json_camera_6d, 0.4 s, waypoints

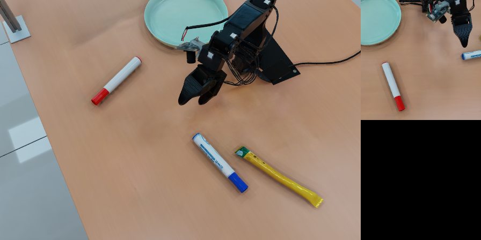R 23 -32 505, -34 75 56, -77 12 -63, 37. Camera 539, 0 -46 -89
{"arm": {"position": [0.023, -0.032, 0.505], "rotation": [0.544, 0.649, -0.532, -0.765, 0.124, -0.631], "gripper": 0.037}}

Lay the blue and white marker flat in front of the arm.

{"arm": {"position": [0.065, 0.054, 0.534], "rotation": [0.645, 0.640, -0.417, -0.757, 0.462, -0.461], "gripper": 0.034}}
